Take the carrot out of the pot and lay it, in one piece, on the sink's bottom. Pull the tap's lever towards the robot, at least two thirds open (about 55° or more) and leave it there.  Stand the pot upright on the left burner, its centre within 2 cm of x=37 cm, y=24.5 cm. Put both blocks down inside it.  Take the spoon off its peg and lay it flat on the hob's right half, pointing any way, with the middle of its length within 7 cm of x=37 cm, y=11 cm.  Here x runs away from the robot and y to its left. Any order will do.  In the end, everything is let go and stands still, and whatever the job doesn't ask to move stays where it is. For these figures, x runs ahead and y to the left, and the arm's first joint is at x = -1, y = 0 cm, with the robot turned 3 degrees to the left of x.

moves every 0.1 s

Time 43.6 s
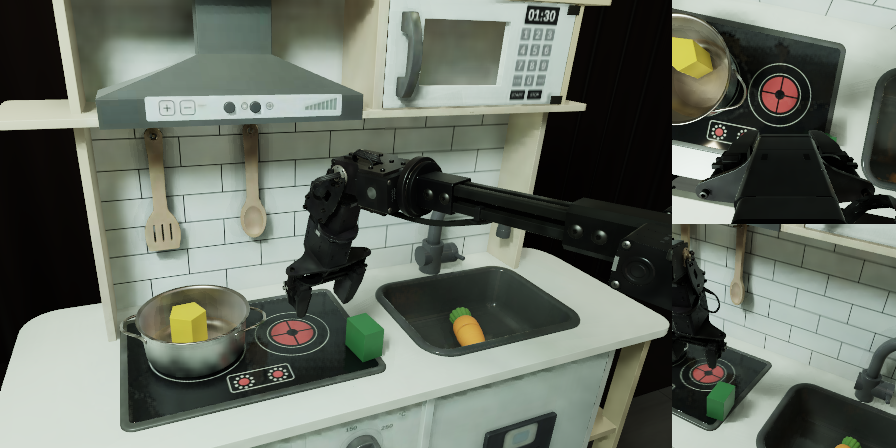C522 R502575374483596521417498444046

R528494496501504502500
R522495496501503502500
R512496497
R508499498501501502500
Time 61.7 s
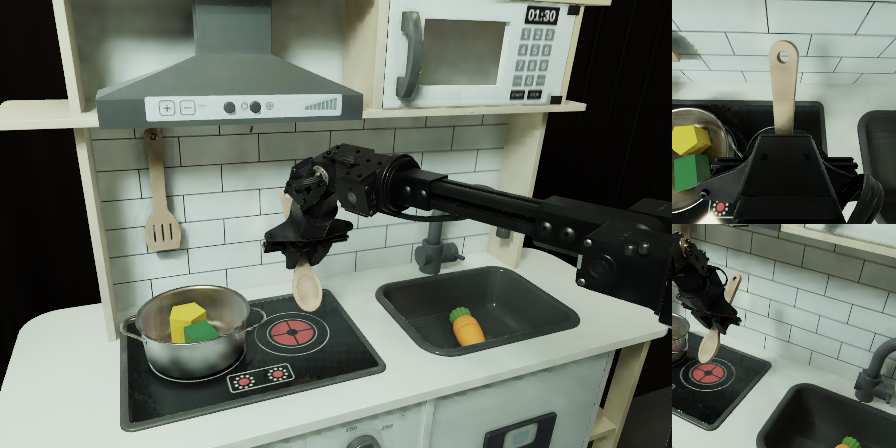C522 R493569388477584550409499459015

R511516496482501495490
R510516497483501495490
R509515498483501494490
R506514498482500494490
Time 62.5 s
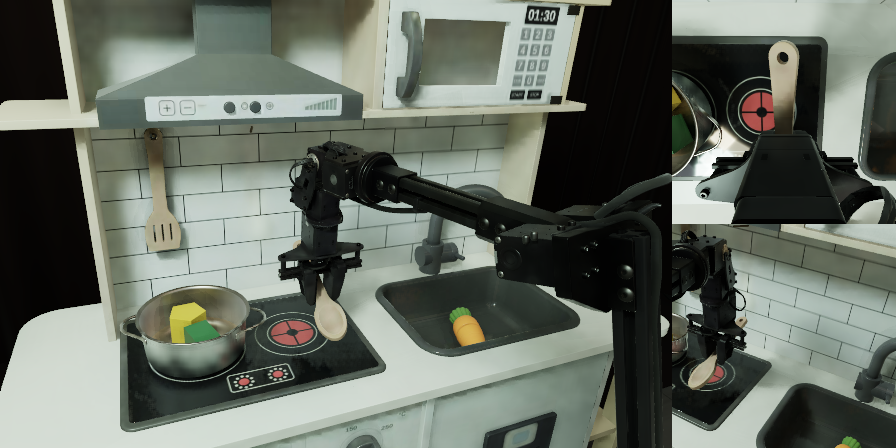C522 R500578382497600501408498461015

R501513502482500495490
R502514502482501495490
R502514501482501495490
R501517502485500496490
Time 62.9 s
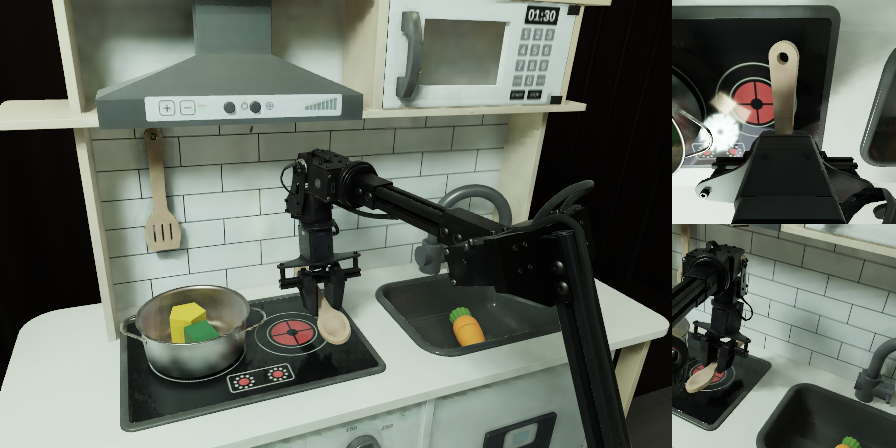C522 R501582381507597477407498462015

R501518503489500497490
R501514502492500499490
R500511502496500501490
R500508503
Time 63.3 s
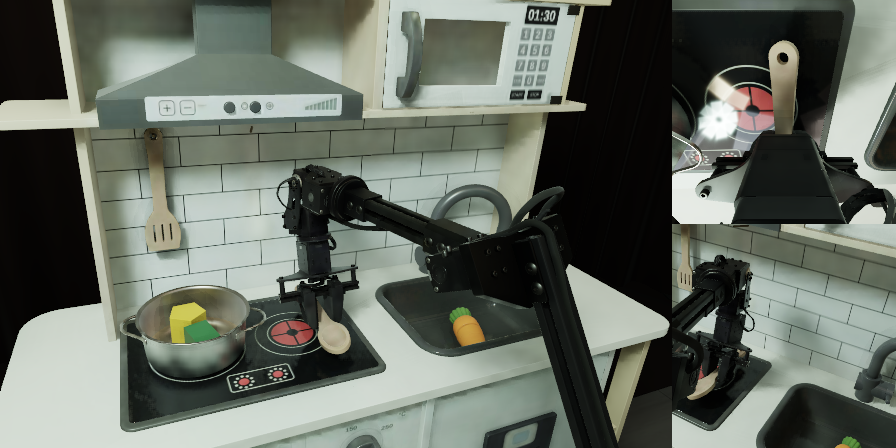C522 R501586381510595470407498462015

R500509503
R500510503
R500510502
R500509502
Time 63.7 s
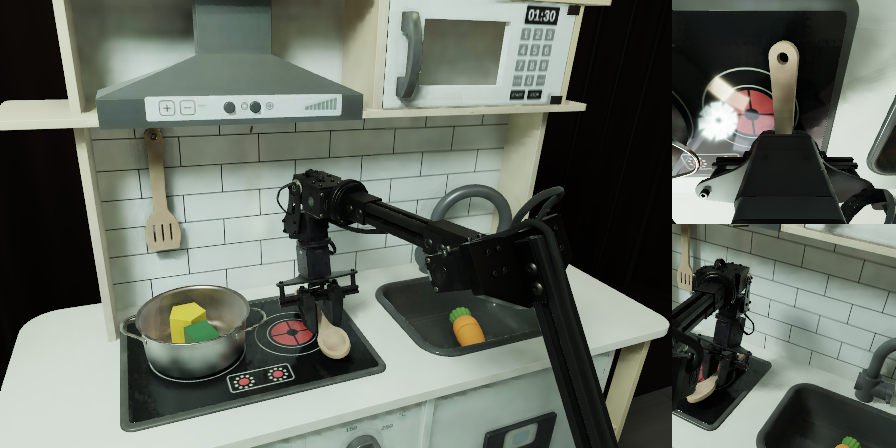C522 R501587381510595470407498462015

R500509503
R500507503499500502517
R500506502498500501517
R500504503499501502513
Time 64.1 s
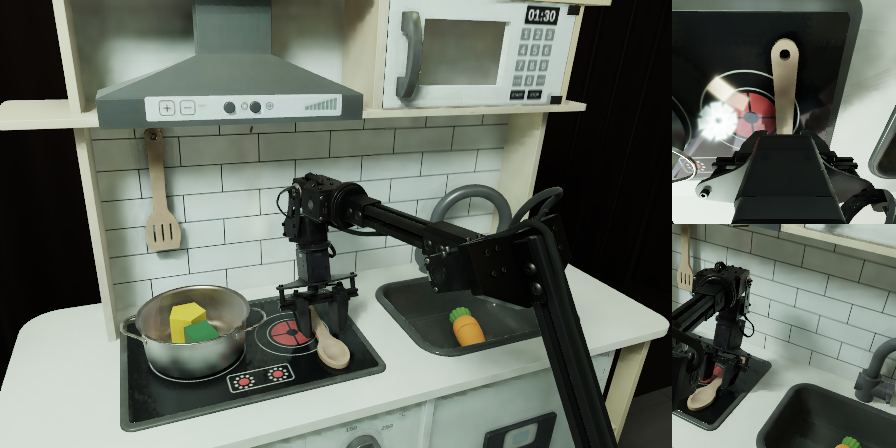C522 R501589381510595470407498462030

R500504502
R500504502
R500504503
R501503502
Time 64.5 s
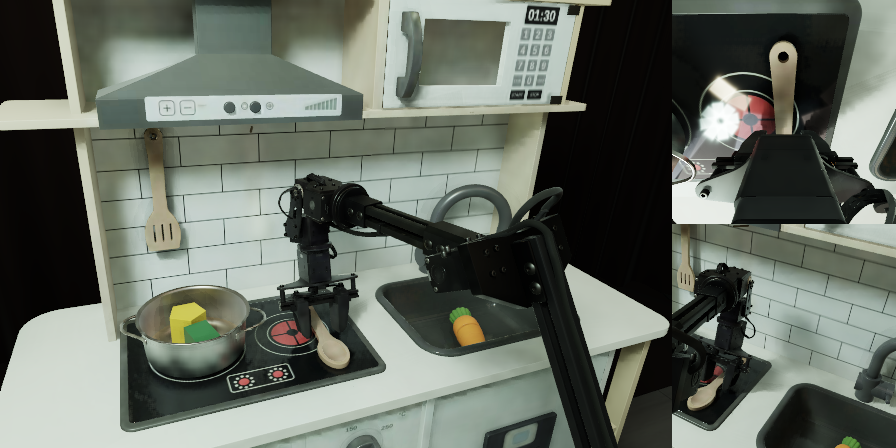C522 R501589381508595470407496463031

R500502501
hold
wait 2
R498486498
R496471495501499500500
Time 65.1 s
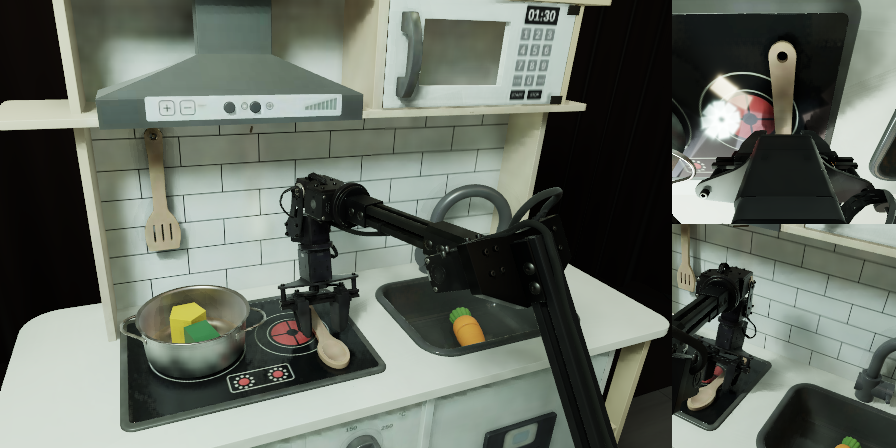C522 R501587381508595469407496463031

R499464491506499501500
R503463488511499503500
R506459484515500505500
R506460481516500505500
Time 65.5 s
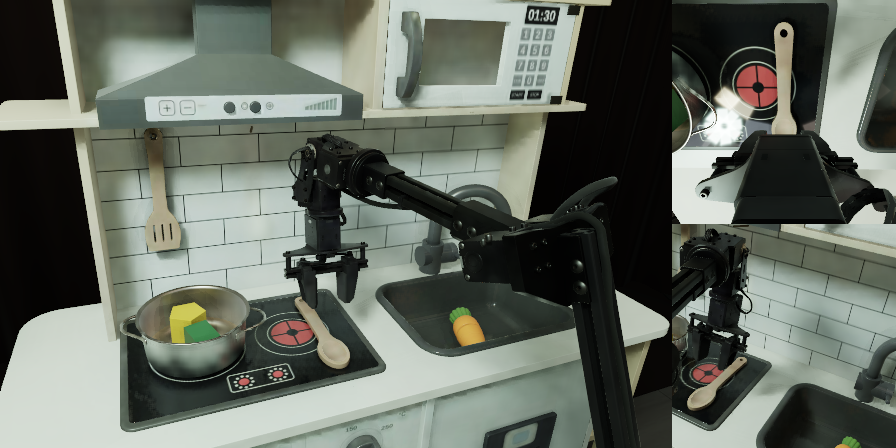C522 R503575377503598479408495462031

R504473487511500503500
R502486494505500501500
R501496498
R501498499
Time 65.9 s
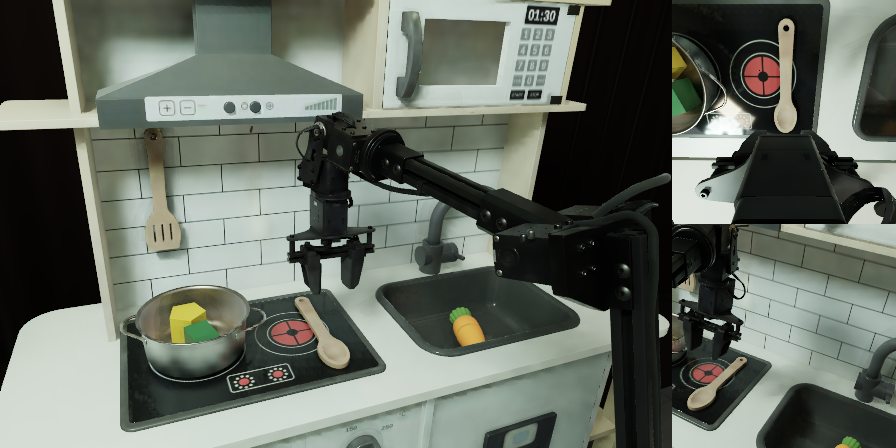C522 R503570375500599485408494461031

R501498499
R500498499
hold
hold
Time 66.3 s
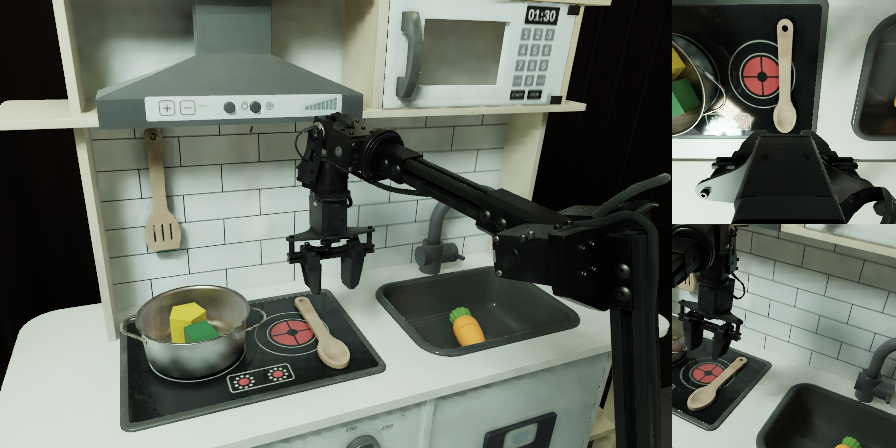C522 R503570375501599486408496462031

hold
hold
hold
hold
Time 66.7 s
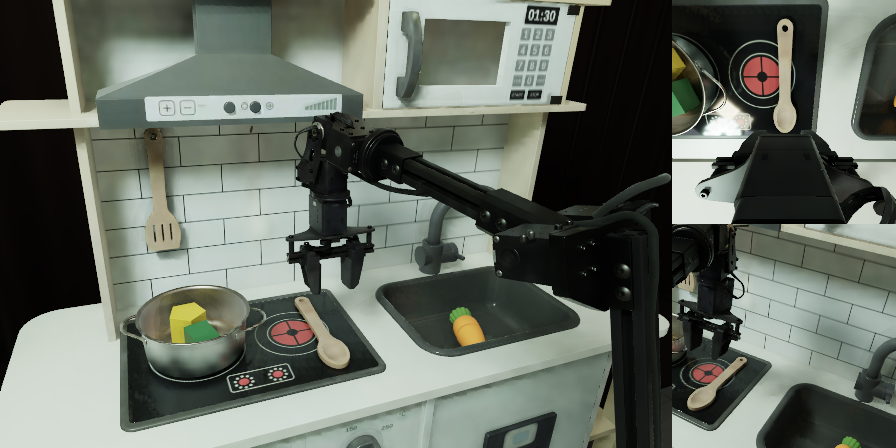C522 R503570375501599486408496462031

hold
hold
hold
hold
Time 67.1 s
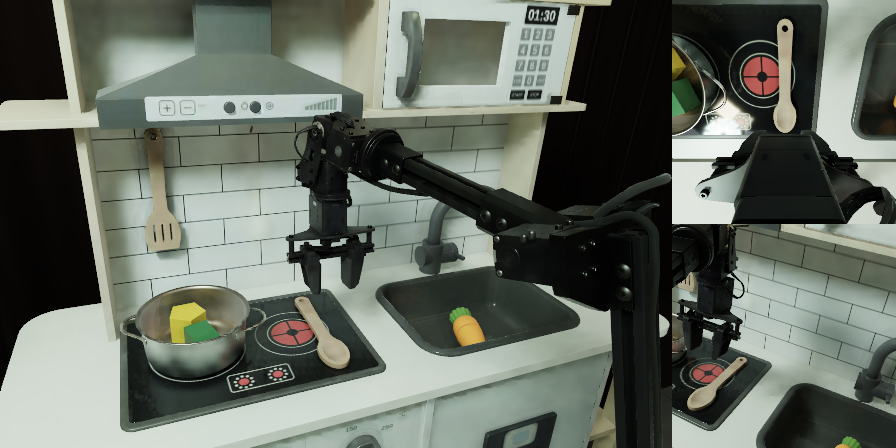C522 R503570375501599486408496462031

hold
hold
hold
hold
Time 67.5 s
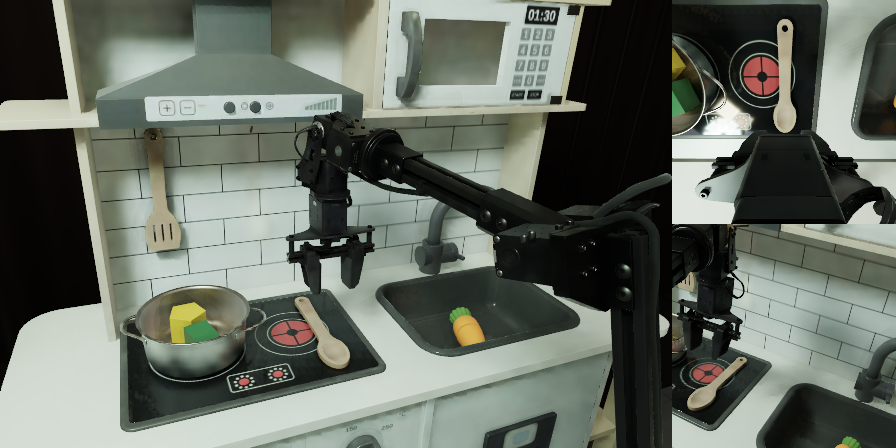C522 R503570375501599486408496462031

done
